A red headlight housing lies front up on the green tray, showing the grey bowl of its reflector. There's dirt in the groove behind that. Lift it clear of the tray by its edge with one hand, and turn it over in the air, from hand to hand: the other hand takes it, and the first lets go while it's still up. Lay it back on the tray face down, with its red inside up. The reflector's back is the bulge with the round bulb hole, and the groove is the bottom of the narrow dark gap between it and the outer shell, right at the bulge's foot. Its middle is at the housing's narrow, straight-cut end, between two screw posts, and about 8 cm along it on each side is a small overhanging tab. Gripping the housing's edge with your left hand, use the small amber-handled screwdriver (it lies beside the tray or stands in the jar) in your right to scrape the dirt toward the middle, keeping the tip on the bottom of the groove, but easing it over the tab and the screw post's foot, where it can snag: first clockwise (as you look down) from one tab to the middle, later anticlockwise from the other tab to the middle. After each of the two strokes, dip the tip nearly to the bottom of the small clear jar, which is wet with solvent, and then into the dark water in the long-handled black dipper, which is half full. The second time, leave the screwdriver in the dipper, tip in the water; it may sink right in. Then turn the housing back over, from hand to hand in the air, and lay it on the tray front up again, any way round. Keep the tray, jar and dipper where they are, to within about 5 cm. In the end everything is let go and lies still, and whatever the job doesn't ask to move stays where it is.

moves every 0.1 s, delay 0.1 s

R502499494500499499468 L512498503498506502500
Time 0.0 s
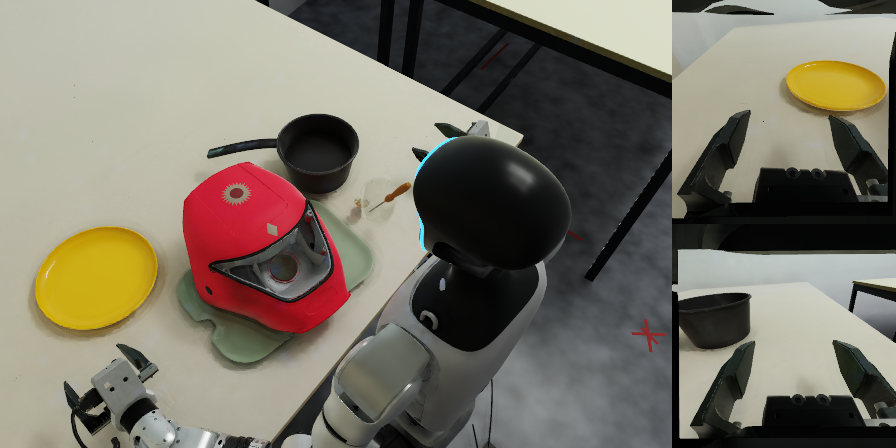C554 R542708454420490559559506581082e573693387 L411706336426513567568511573082e490694296

R504497488499498498468 L523496505495511505500
R505493480499496497481 L539491509492519508500
R505486478500495497500 L548486513490525511500
R505485475501494497500 L554485515490528512500
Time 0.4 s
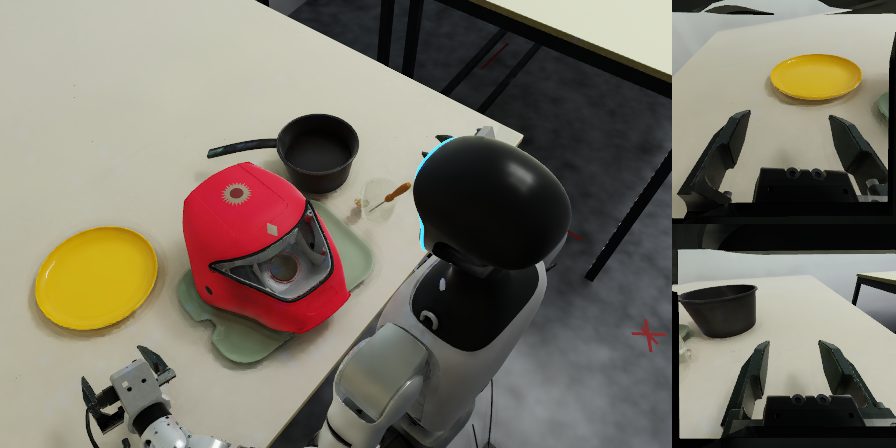C554 R545709448418496557557505582051e578695381 L420706337436515576577519561082e493694292

R505485474501494498500 L555485516490528512500
R505486474500495498500 L556486515490528512500
R506487474500495498500 L556488514490528512500
R505487474500495497500 L556491513490528512500
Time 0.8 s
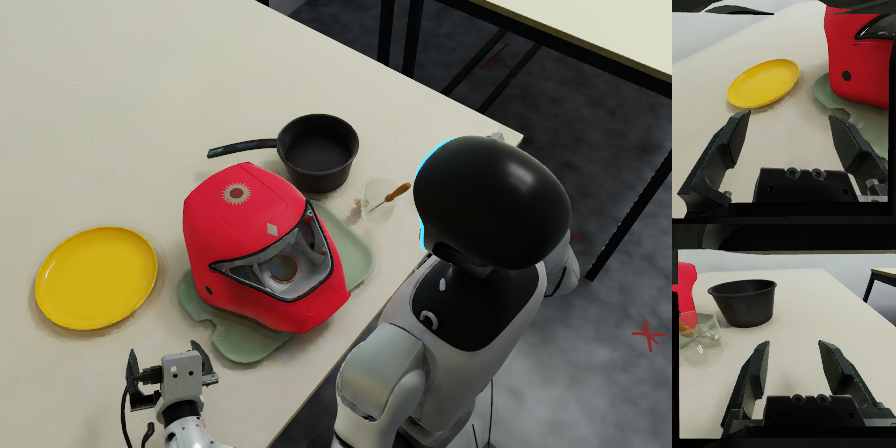C554 R547706438414501551551503586051e586695371 L439701342463519591589536528082e498691284

R504488474500495497500 L555492512489527512500
R504489474500496497500 L556495511489527511500
R503489474500496497500 L556496511489527511500
R502489475500496497500 L556498510489527511500
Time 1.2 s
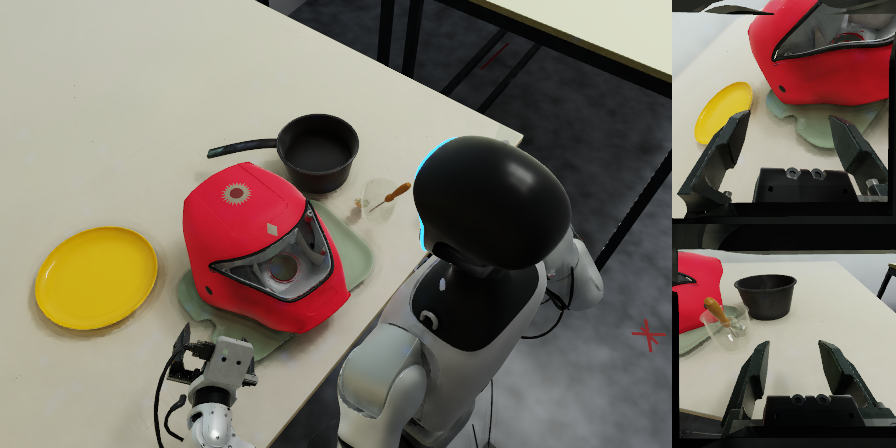C554 R548704428411506545545502589051e592693363 L459699347492529595586550492082e500687278

R501490475500496496500 L556499510489527511500
R500491474500496496500 L556500509489527511500
R501492474500496496500 L556502509489527510500
R501493478500497497500 L548503507490522508500
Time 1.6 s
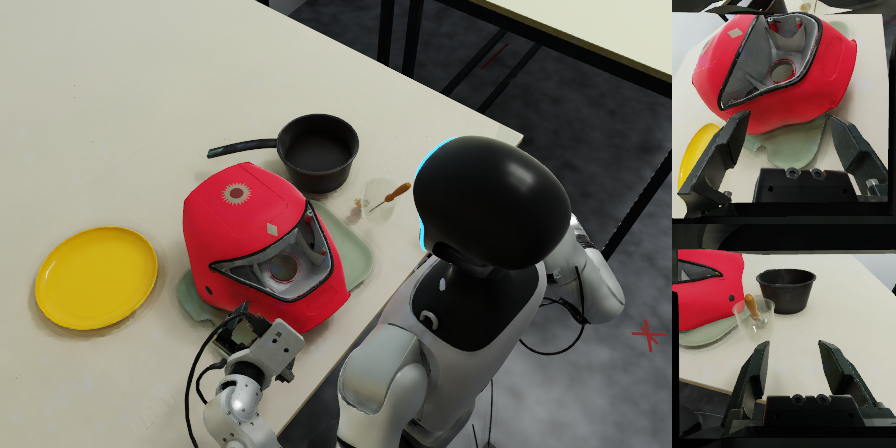C554 R548702419409512539539501592051e596690357 L478698351518543589569558458082e499683276

R501493482500498498500 L540502506492518507500
R502495490 L523502503495510503500
R503496497 L510502501497504501500
R503497501 L502502499
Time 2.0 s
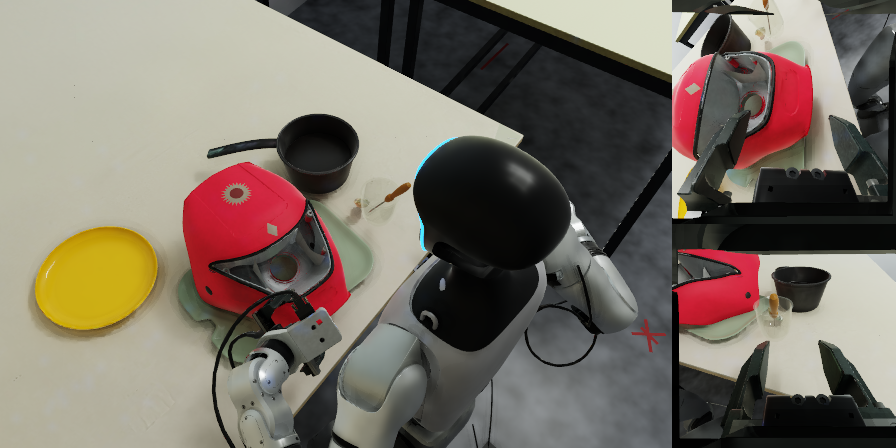C554 R547701413407514535536501593051e597687352 L490698353532552580554559440082e496681276

R504498501
R504498501
R504498501
R503499501
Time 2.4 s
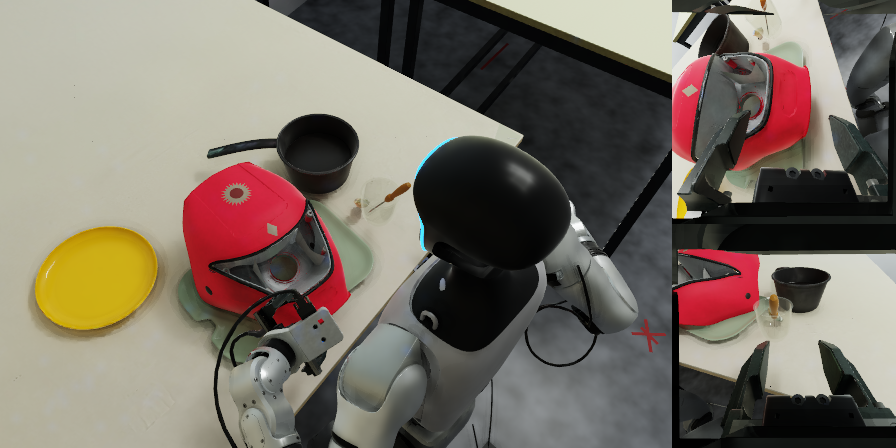C554 R547700413408514536536501593051e598687352 L490699353532552579554559439082e495681276

R502499501
hold
hold
hold
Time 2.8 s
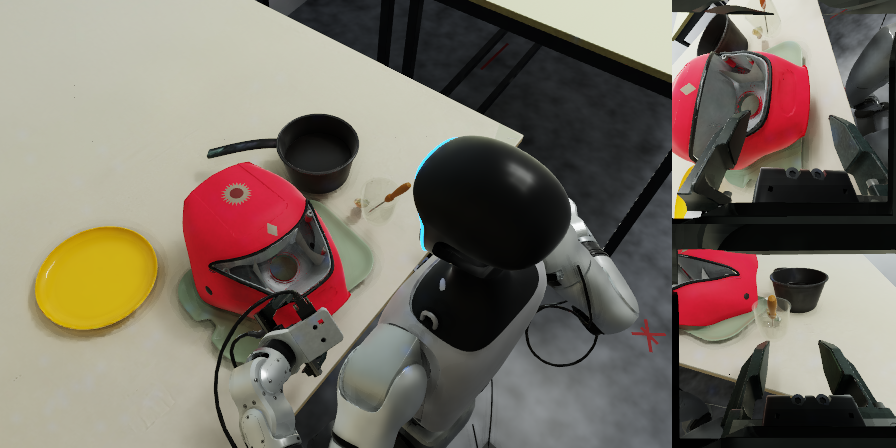C554 R548700413408514537537501593051e598687352 L490699353532553579554558439082e495681276

hold
L505506513
L509513525500499499500
L513518530
L514521526
R499501498 L511515521497500498484
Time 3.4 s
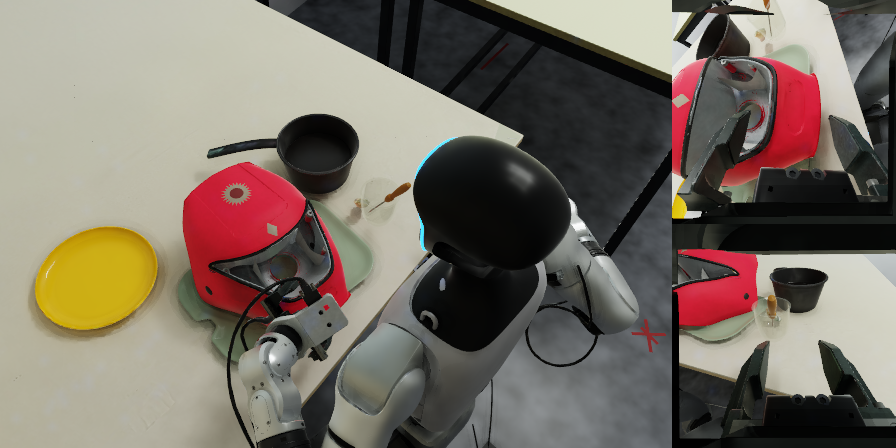C554 R548700413408514537537501593051e598687352 L493702361532551580555558441082e493685281

R497501496500499500500 L507510519496500497484
R491501490501497500500 L501497515494499495491
R484502485501496501500 L496488513493498493500
R478503479501495501500 L493479513492497491500
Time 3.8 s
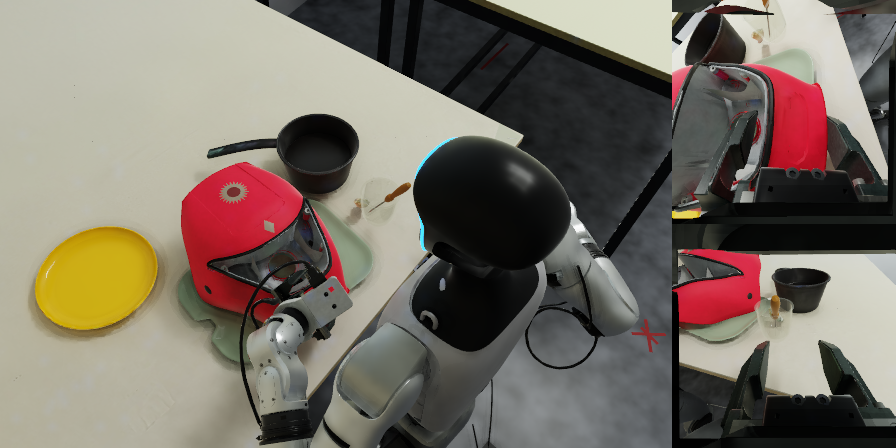C554 R547700411408513536536501593051e597687351 L494704367533554577557554438067e489689289

R474504476501494502500 L492476514492497489500
R471504475501493502500 L489476515492496489500
R469505475502493502500 L488478515491496489500
R468505476502493502500 L486481516491496489500
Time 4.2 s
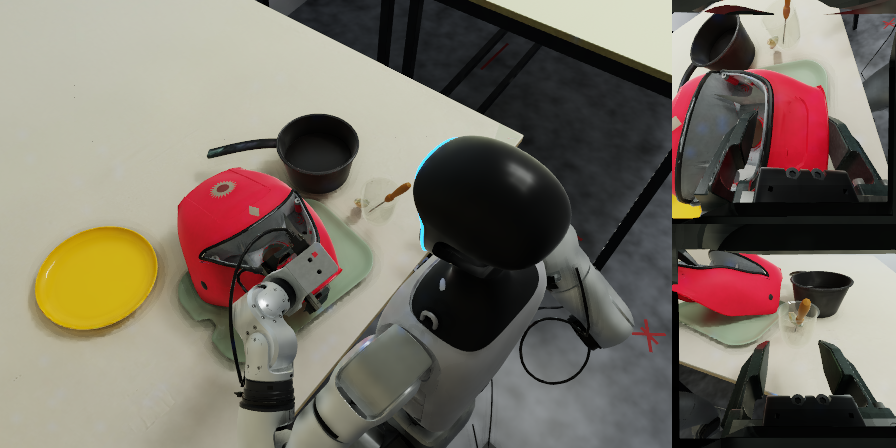C554 R539701404406511531531501595051e595689347 L491695373537557574564542436067e480688299

R467505477502494503500 L484482517491496490500
R467504480501494503500 L484484518491496490512
R468504482501495503500 L485486518491496491512
R470503485501495502500 L487489516492497492507
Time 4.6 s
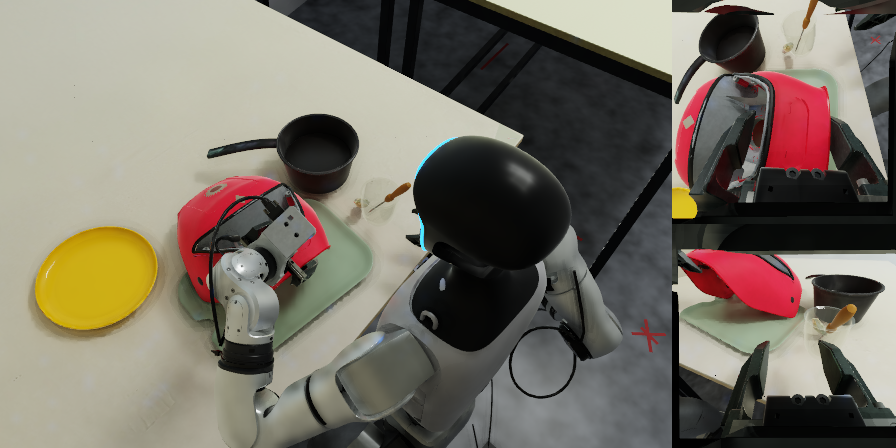C554 R529703397404507526527501596051e591691344 L485688379540559570571528435074e473683310

R472503487502496502500 L487492515493497493500
R472503489502496502500 L485487504495498495500
R472504490501497503500 L482481494496499496500e488475496
R474505491500497503500 L475477479501497499500e490478477
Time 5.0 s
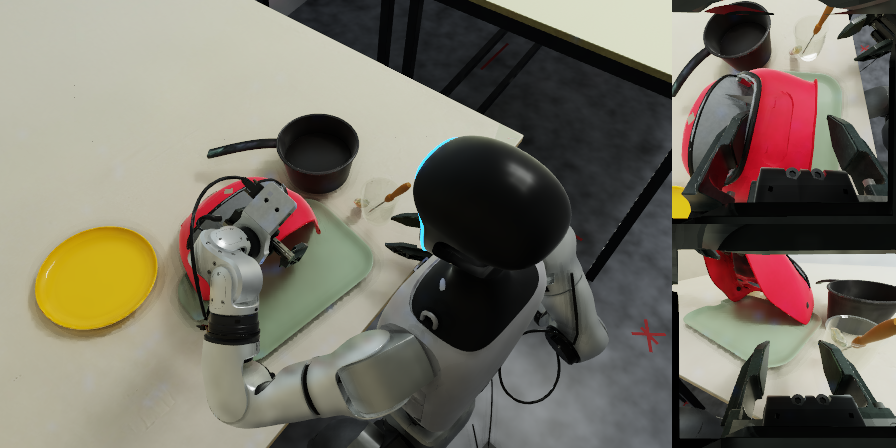C554 R521704395403505524524500597051e587694344 L481685383543561566574519435078e470678316

R477504492500497502500 L470477471506496501500
R482503493501497502500 L461490467516491504500
R485502494 L452499465524487508500
R487501495 L444504464529483511500e531523451
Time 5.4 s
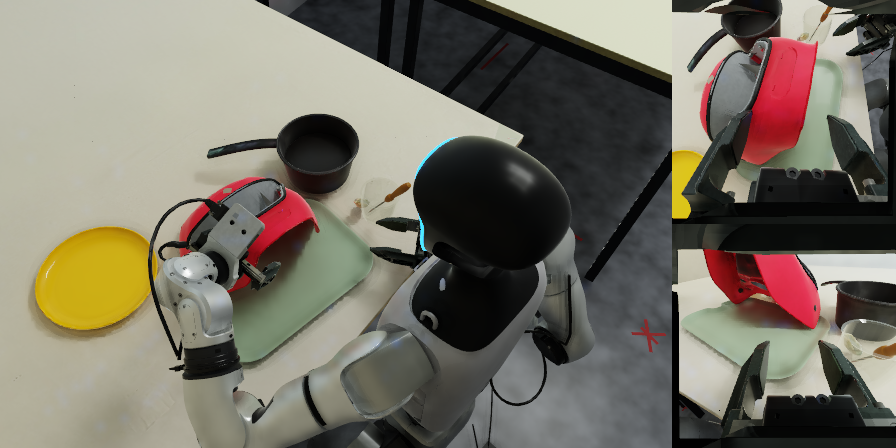C554 R515706393403503523523500597051e583697345 L469684370538558572580520443078e471676303

R488500496 L439501464530481514500e530520465
R488501496 L439500463530481515500
R487501495 L439502462530481514500
R488501495500498502500 L446505465524482513500
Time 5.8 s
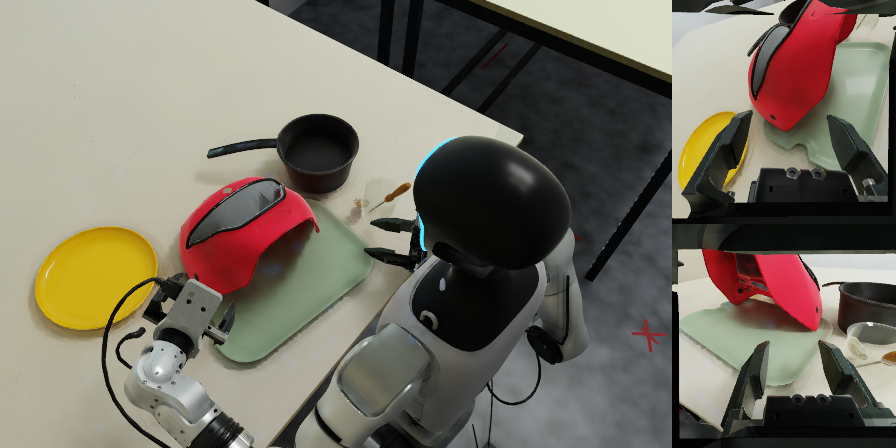C554 R512706394403502523523499597051e582697346 L451688356514534593586542472078e481684291

R489501495 L455508469519485510500
R492500495 L474503482510492507500
R493498495 L488500492505497504500
R494497495 L498498498
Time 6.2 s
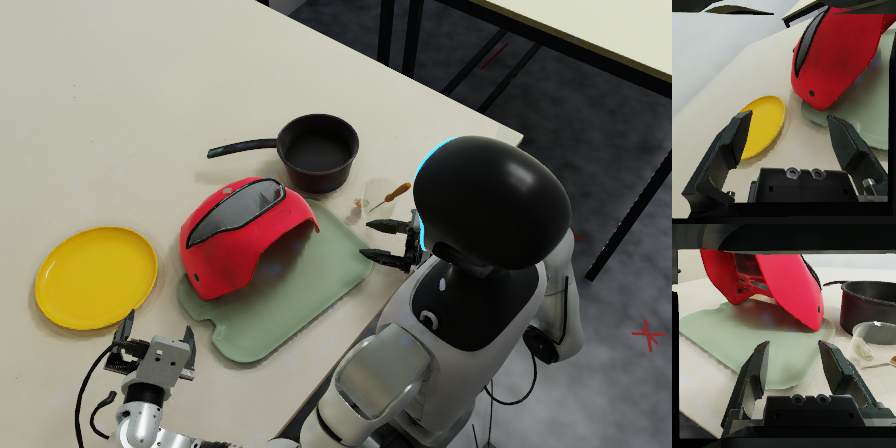C554 R511707394403502524524500597051e580698346 L438692347496515599584553495078e483688294

R494498495 L498496501
R494497495 L499495501
R495498496 L499495502
R497499497 L499496501
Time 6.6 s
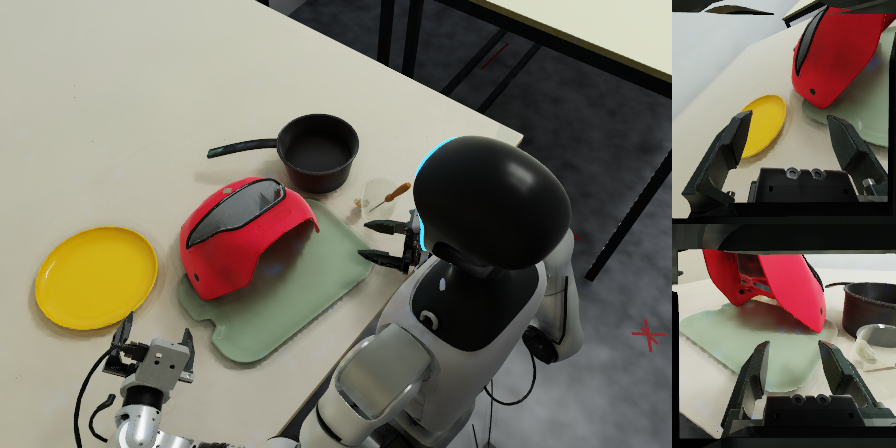C554 R510707393403501523523500597051e580698346 L437692347496515599584554495078e483688294

R498499499 L500497501
L500498500
hold
hold
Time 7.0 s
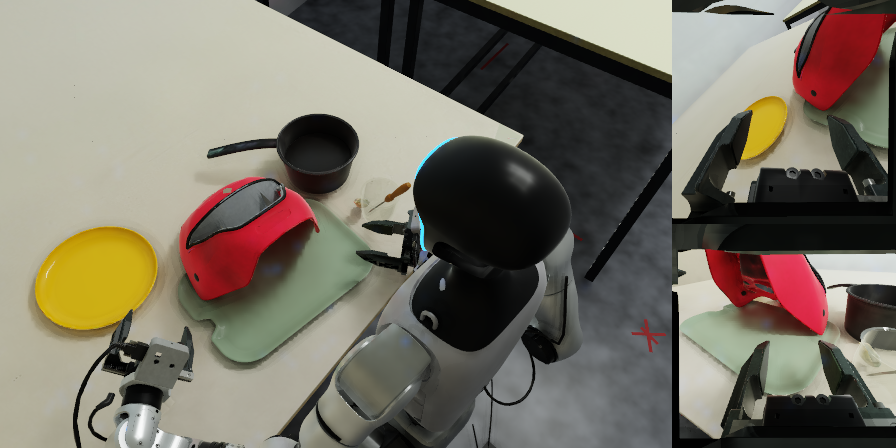C554 R509706393402501522522500598051e580698346 L437691347496514599583555496078e483688294

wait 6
R499499500e501500500
R496496500501500501500e501500503
R492492500502500503500e503501507
R488488500503500505500e504501513
R485484499503500507500e505501517
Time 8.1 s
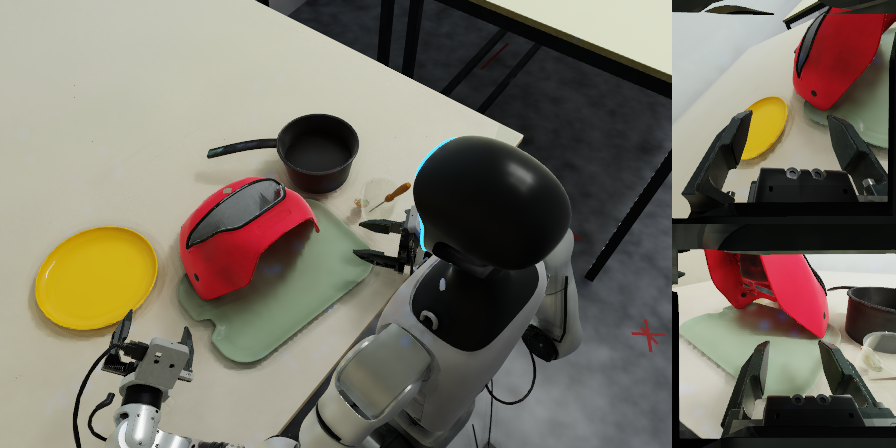C554 R507705393402499522522499598051e580699348 L437691347496514599583555496078e483688294

R483484498502500507500e505501520
R482484496501500507500e505501523
R483485495500501507500e506499526
R485488494499502506500e506498528
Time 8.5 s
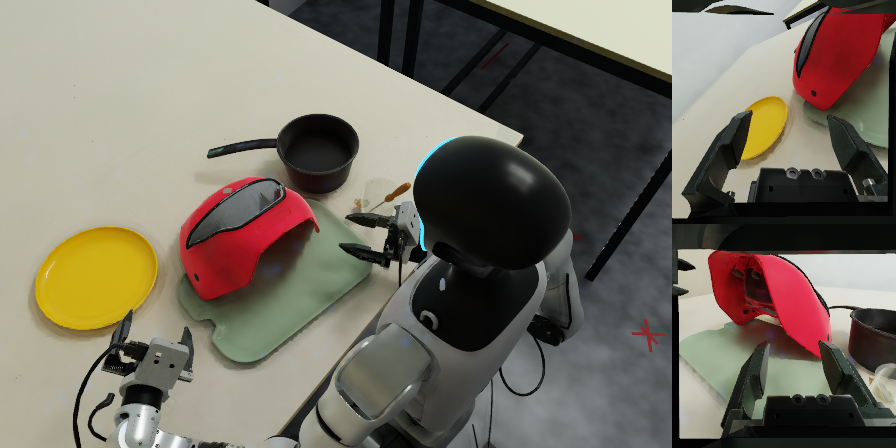C554 R501699392403490521522497598051e582699356 L437691347496514599583555496078e483688294

R488492494498502505500e505496529
R491497495497503503500e504495529
R495502497496504501500e504493529
R499506499496505499500e504491528
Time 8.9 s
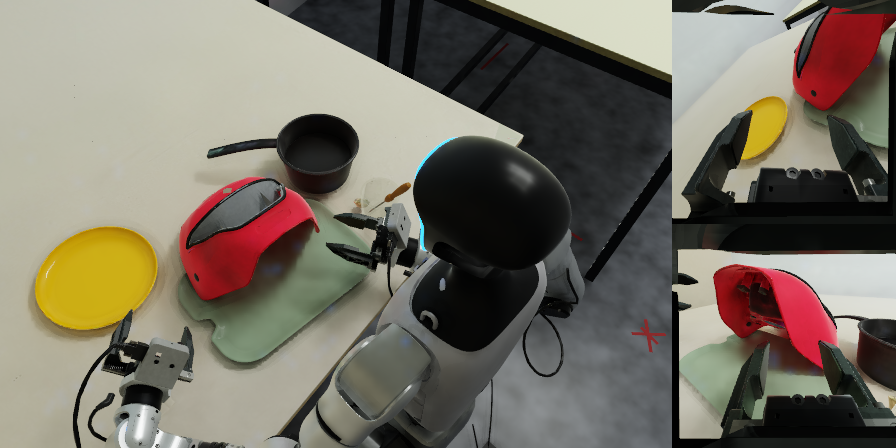C554 R497697390404486524524499597051e584698366 L437691347496514599583555496078e483688294

R503510502496506497500e503490527
R506512505496507496500e503489525
R509514507497508495500e502489522
R511515510498509494500e502488520
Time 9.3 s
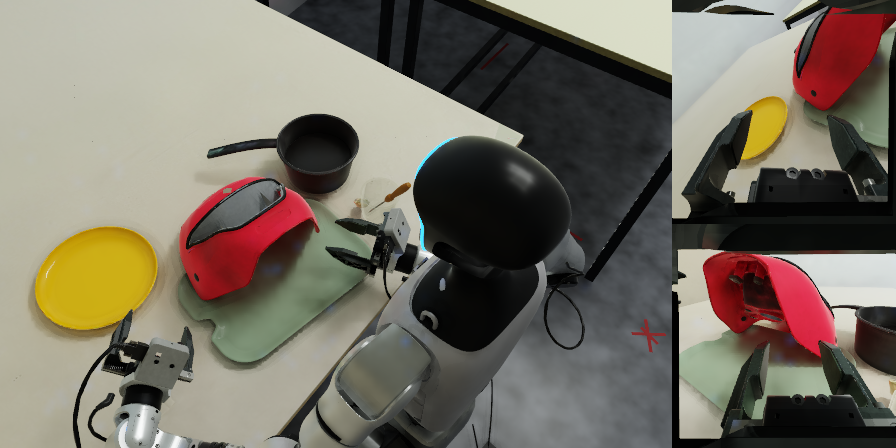C554 R498700390405491530530502595051e585694376 L437691347496514599583555496078e483688294

R512514511498509494500e502489517
R512512512499507494500e502490514
R510510510500506495500e502492510
R507505509501504497500e501495507
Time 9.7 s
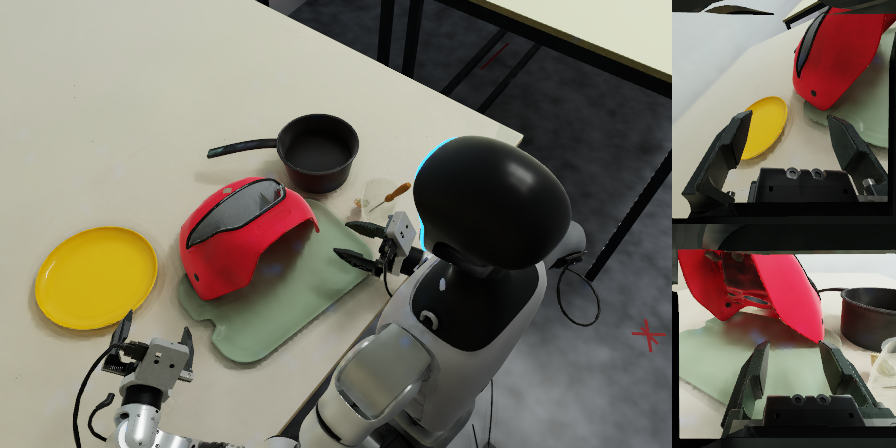C554 R501705393408499538538501592051e585691381 L437691347496514599583555496078e483688294

R503501506e500498503
R502499505
R501498504
R501498504
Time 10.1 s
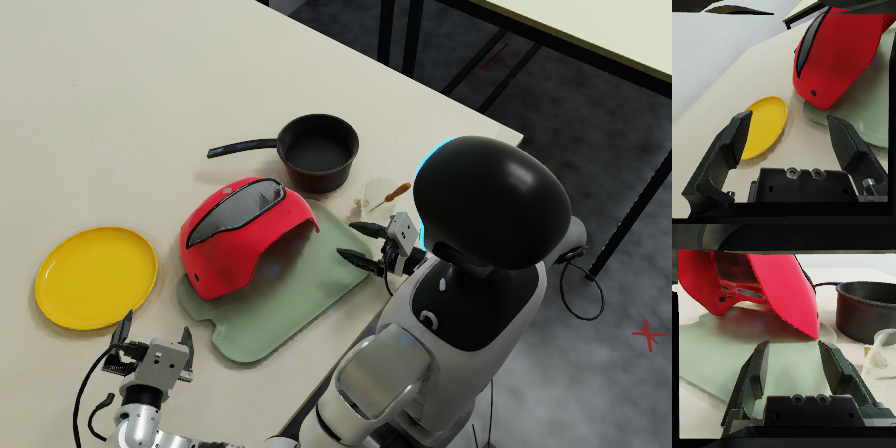C554 R502707394408501540540501592051e586690383 L437691347496514599583555496078e483688294

R501498504
R501498505
R501498504
R501499503
R500499502
hold
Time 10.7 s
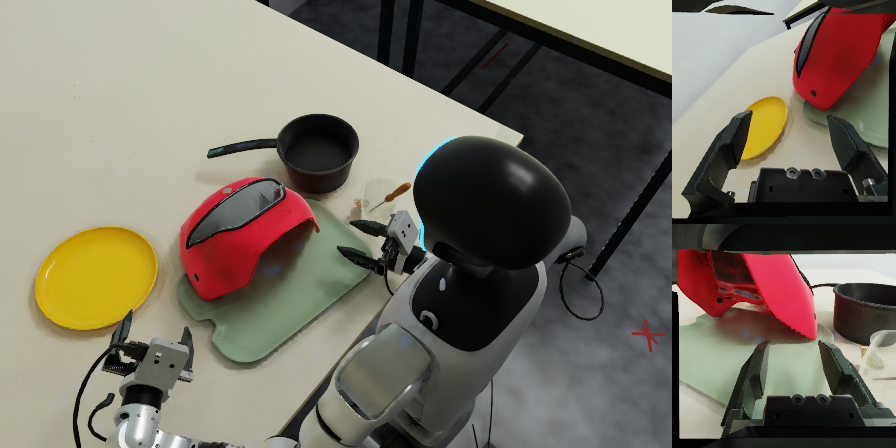C554 R503706395409501541541500591051e585690382 L437691347496514599583555496078e483688294

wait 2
R486503504501512499500
R472507508502524499500
R466508514506530495500
R472509522509531491500
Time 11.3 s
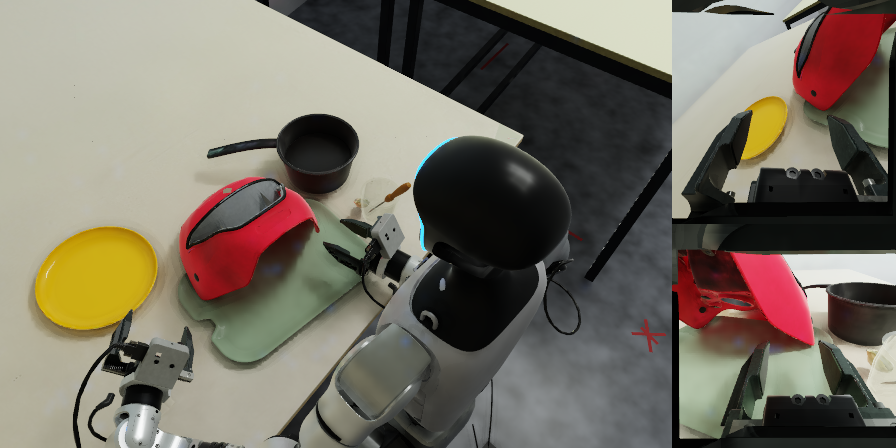C554 R496707397418500557557502582051e578696379 L437691347496514599583555496078e483688294

R478507527510529488487
R482506530510528487487
R491504520507517490474
R497503508504507494480
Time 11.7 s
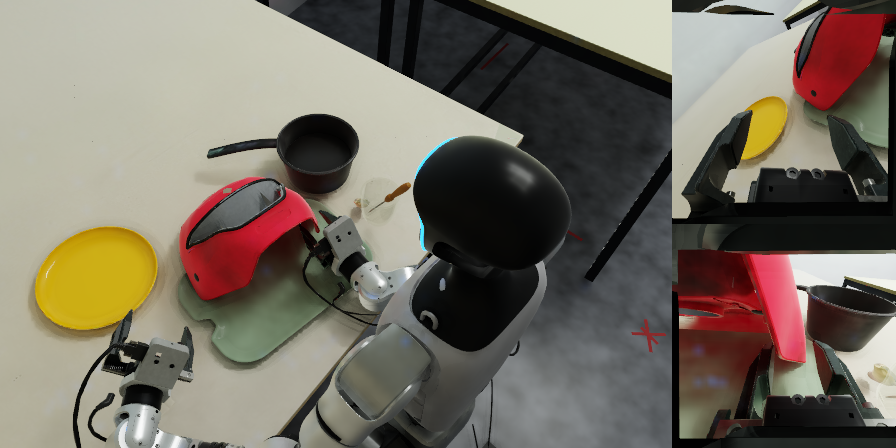C554 R488708406441501581580487558036e561701375 L437691347496514599583555496078e483688294

R500501501502501498489
R498499499
R498498499
R498497498
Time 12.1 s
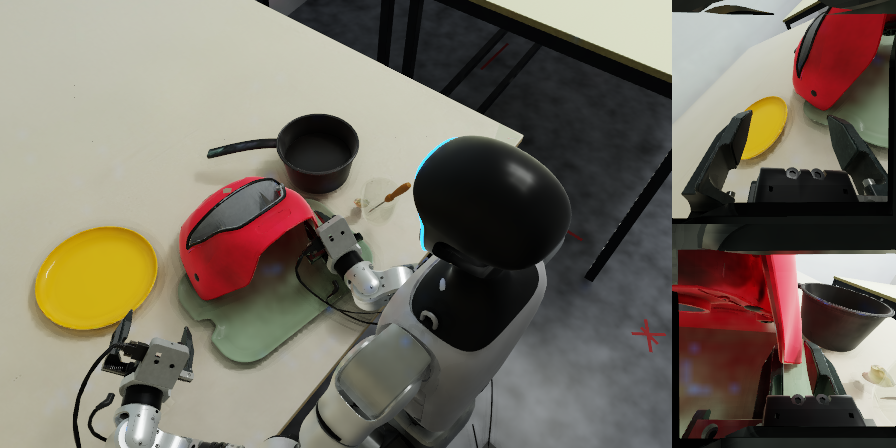C554 R488710407445502583582482555021e559701374 L437691347496514599583555496078e483688294

R498497498
R496496500500500501493
R494495503500500501493
R490492508499499504490
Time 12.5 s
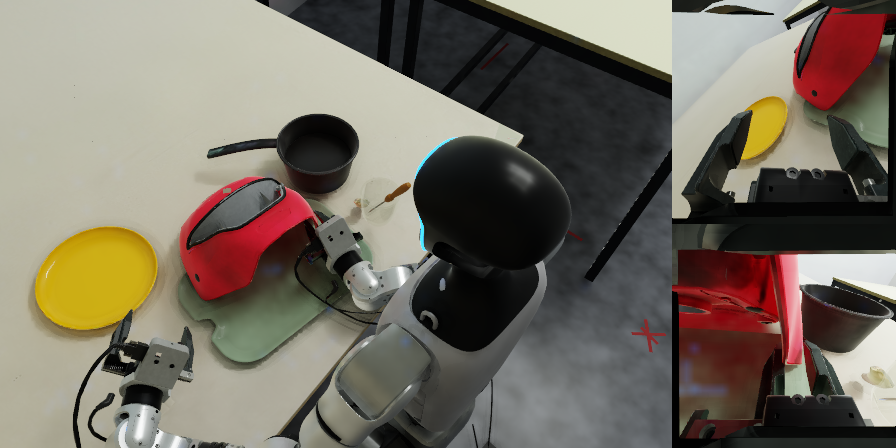C554 R488709408446501584582481554018e558701375 L437691347496514599583555496078e483688294

R486490511498499507491
R482483513497498512485
R481478515496498515489
R483472514496498517494
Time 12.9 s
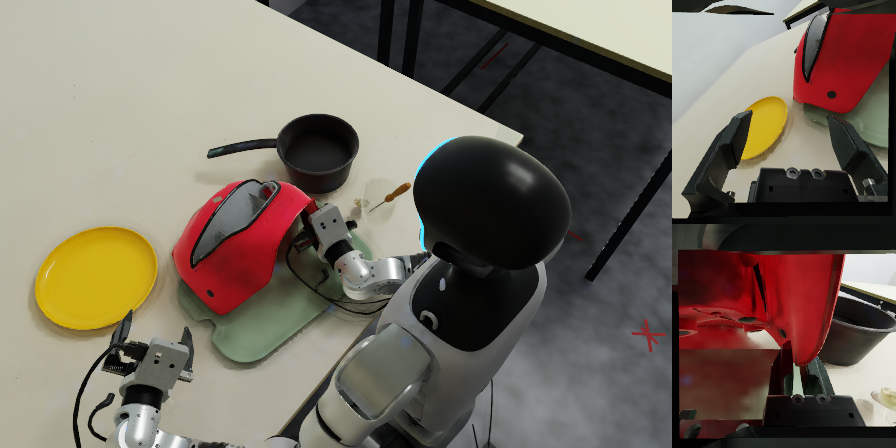C554 R483706412445499583583487554007e554700376 L437691347496514599583555496078e483688294

R487463515496500520495
R490461509496499518495
R493463505495499514495
R496472501497499510495
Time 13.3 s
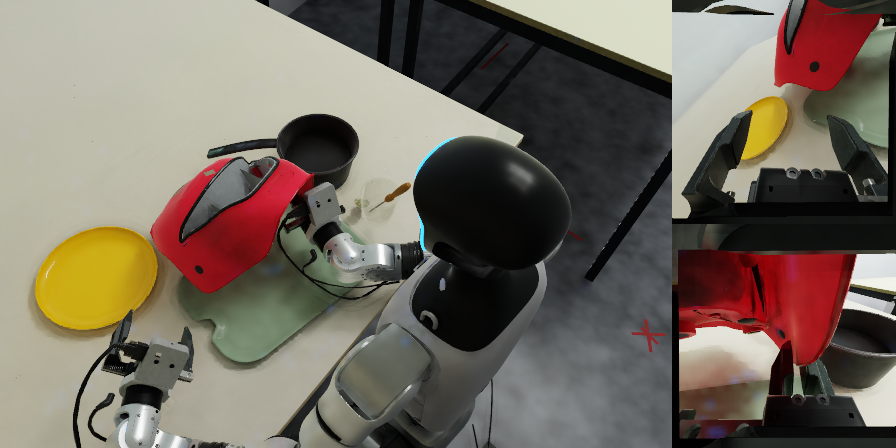C554 R479698416445495583584502555007e551699378 L437691347496514599583555496078e483688294

R497481500499499507495
R499489501500499505495
R499489501500499505495
R499488500500499505495
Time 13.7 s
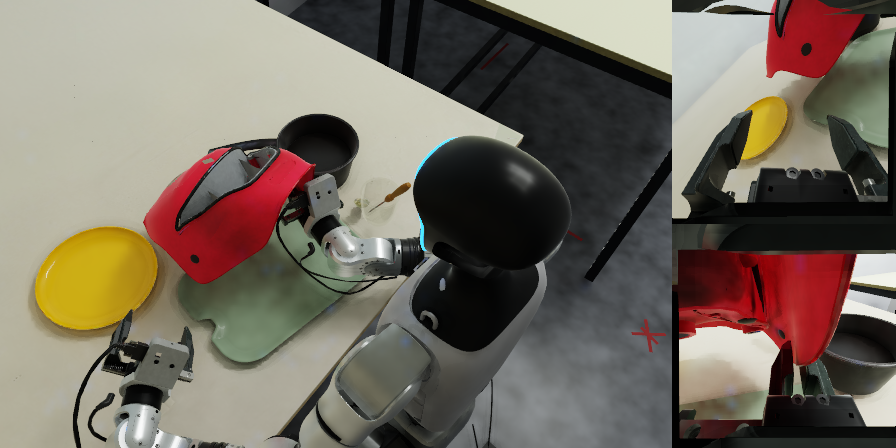C554 R479694416445495583583506555007e550699379 L437691347496514599583555496078e483688294

R498489500500499505495
R499491500501500504495
R499494500
R500497500
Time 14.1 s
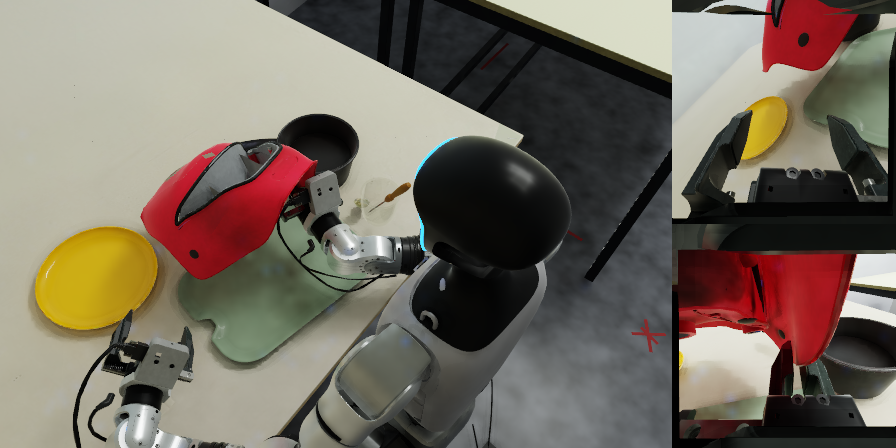C554 R479692416445493583583509555007e550698379 L437691347496514599583555496078e483688294

hold
hold
hold
hold
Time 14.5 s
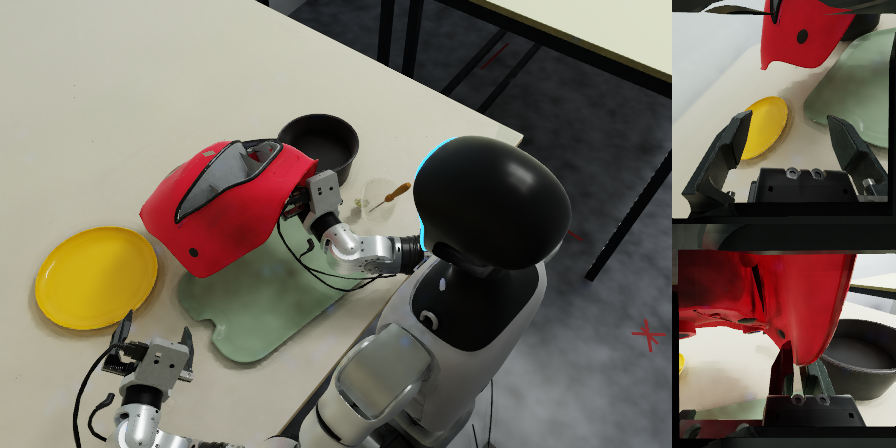C554 R478691416445492583583510555007e550698379 L437691347496514599583555496078e483688294

hold
R496501500494496500495 L500499508497497506463
R492501500488491500495 L501498515495494512463
R487501499480485500495 L503498527492491520476
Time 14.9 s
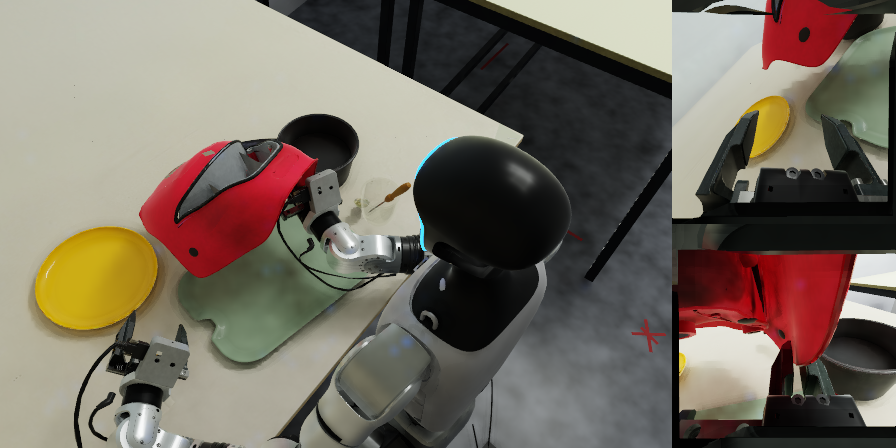C554 R478692416445493583582510556007e550698379 L437691347494514599583556497065e483688294

R484500498476482500495 L504498534491489525494
R482500497473480500495 L504497537490487528500
R481501496472479500495 L504496537489487530500
R482501495471479500495 L504496535490487530500
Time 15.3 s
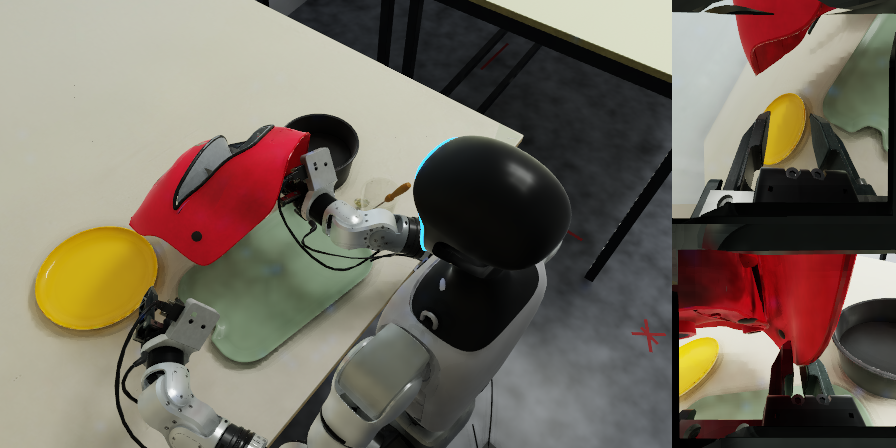C554 R472692416429516568569528566007e550696383 L438690358475521594563578499041e487692294

R483501494471479500495 L503496532490488530500
R485501491471478501495 L504496528493490531500
R487503490471478500495 L505496524495492532500
R489503486470478500495 L507498519497496533500
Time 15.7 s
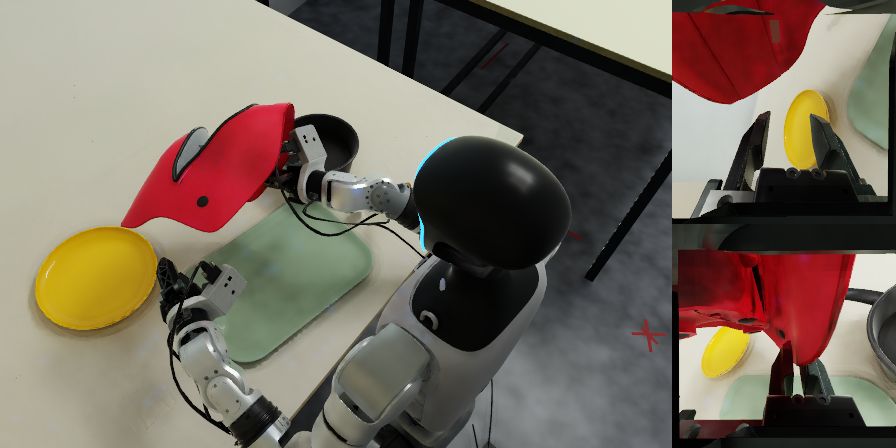C554 R467692415416534542554550568007e547691389 L439689369455519587533594497041e490695298

R489500483470478501495 L508498515499499534500
R490499480470478501495 L510501511500502534500
R492498479470478501495 L510504509500504533500
R493497479469479502495 L511504509500505533500
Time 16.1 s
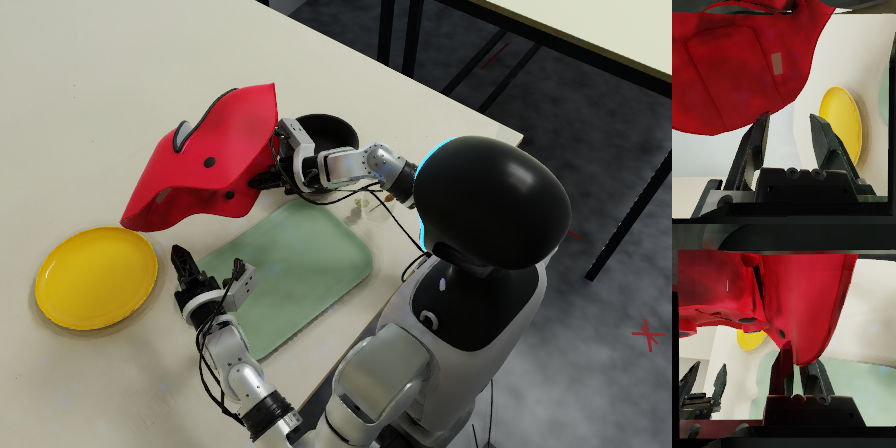C554 R462693410411544508540570559006e544685394 L440689373450500586494600496041e492696299

R493495479469479502495 L511503508501505534500
R495496481473481502496e479473506 L511504507501504529500
R497495483476483502496e479470504 L509502506501503525500
R501498489485490502496 L507500505500502515500
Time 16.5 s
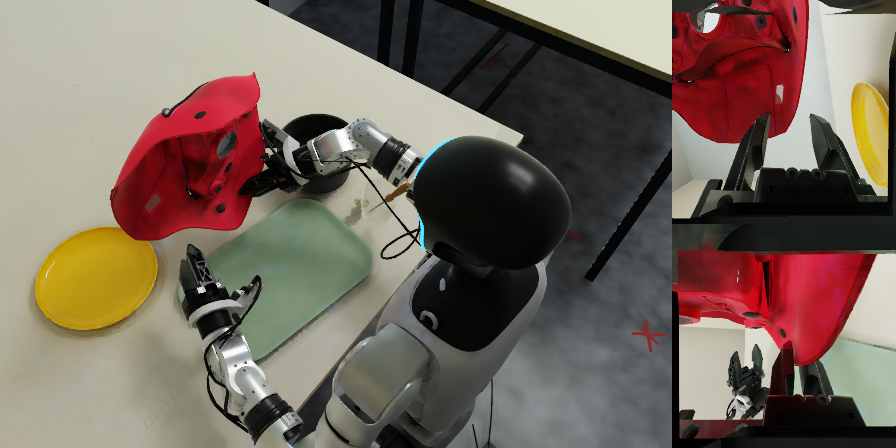C554 R459693404413542476529585543006e538676397 L443690375457483589459591498041e492697299

R504498495491495501496 L505500504500501507500
R502494495495498503496 L504498504
R501490496496498504496 L503498503
R500488497497498504496 L503499503
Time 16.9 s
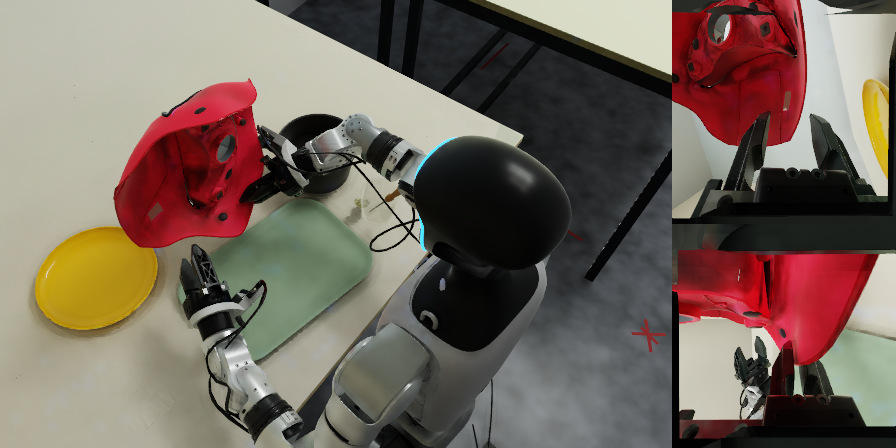C554 R460695402415542468530588538006e535673397 L444690375459480589451587497041e492697299

R499487496497498505496 L503498503
R499490497497498504496 L502498503
R500493499498499503496 L501499502
R501497500
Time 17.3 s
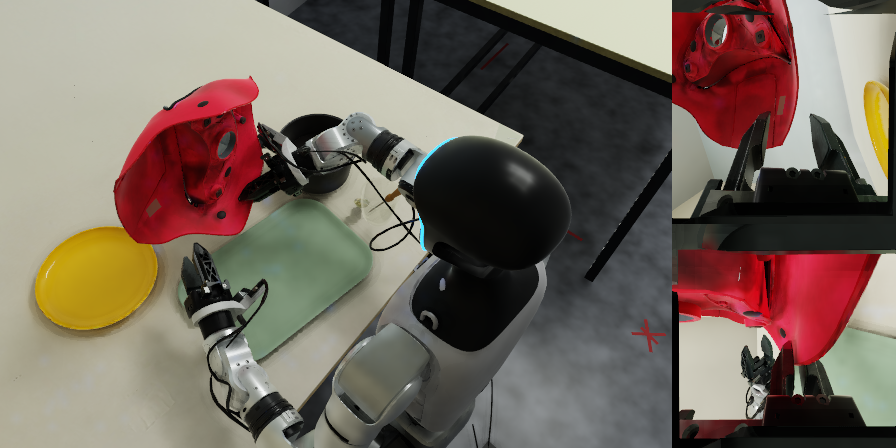C554 R460693402414538466526590536005e535673397 L444690376460479589450587498041e492697300

hold
hold
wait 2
L493498511500501500500
L487496522500502499500
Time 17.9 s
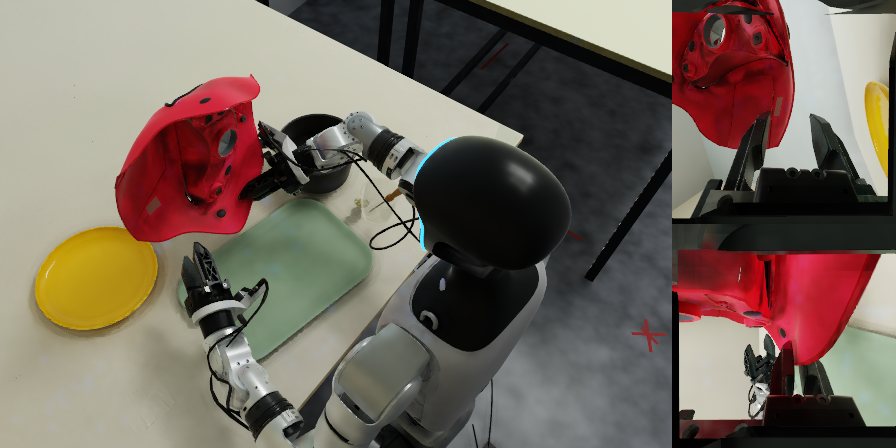C554 R460692402414537465525590535005e535672397 L444690376460479589450587498041e491697301

L485496528
L486500526498501497500
L487500525498500497500
L488501525498500498500
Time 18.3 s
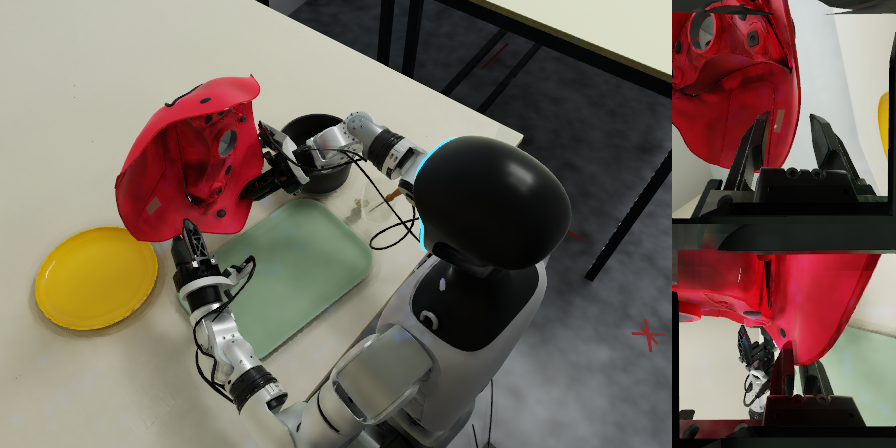C554 R460692402414537465525590535005e535672397 L439687386462478590450587500041e486695309

L493502516498500498484
L496504507498500499484
L499502501499500500491
hold
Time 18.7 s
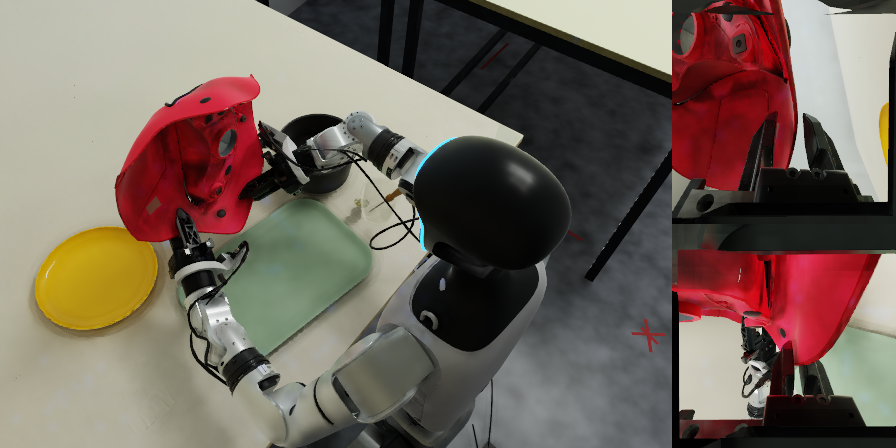C554 R460692402414537465525590535005e535672397 L437687391461480590452588499026e483694314

L500498501
L500498501
L500498500500500500475
L500499500500500500475
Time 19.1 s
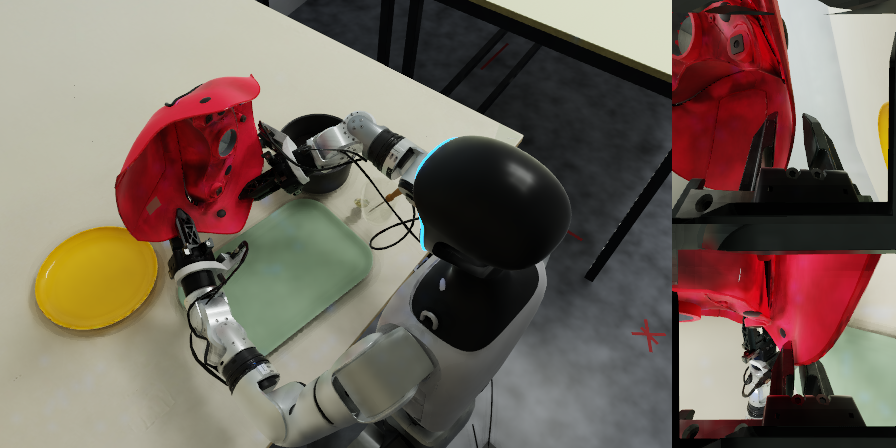C554 R460692402414537465525590535005e535672397 L437687391462480590452588499019e483693314

L500499500500500500489
L499499499500500500494
L499499500500500500494
L499499500500500500494
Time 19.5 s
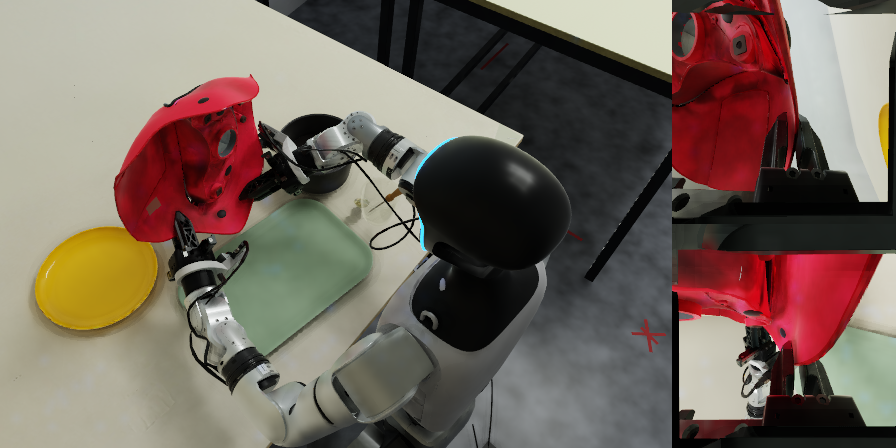C554 R460692402414538465525590535006e535672397 L437687391462480590451587499008e483693314

hold
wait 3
R499500500500500500528
R500500500500500500528
R500503500501501498520
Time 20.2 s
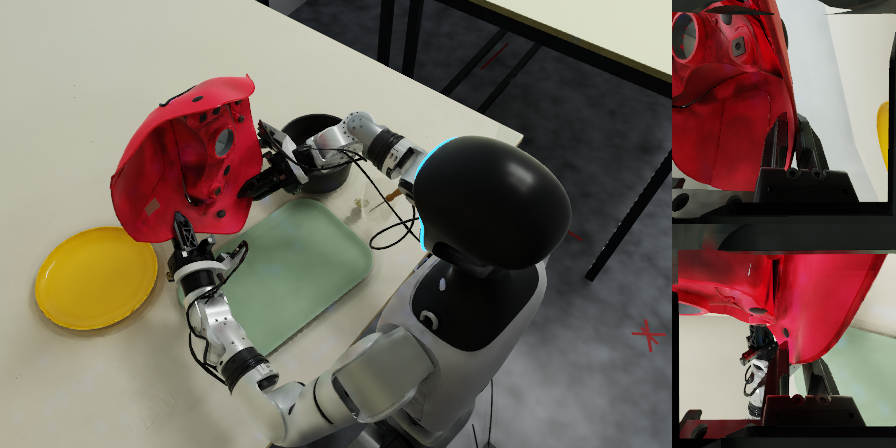C554 R459691401413535465523591535020e535672397 L436688391461482590452588497008e483693314

R502507500501501497500 L502495500
R502507499 L502494500503500501494
R502506498 L501495500
R501504499 L500496500
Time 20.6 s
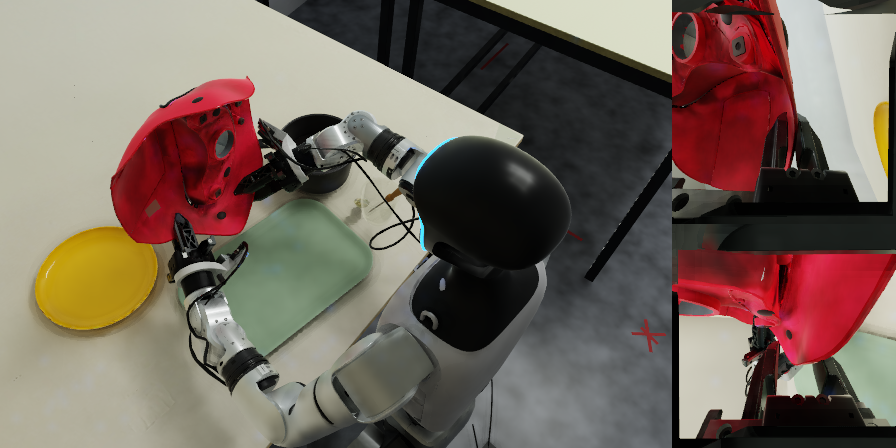C554 R460691402413537466524590536032e536673397 L437689391461482590452588497007e483693314

R516499507 L493503497500502500494
R531495516500500501500 L485511494497503499494
R538488518505501507500 L490512482488508494494
R535486513508502511500 L501508473481513489494
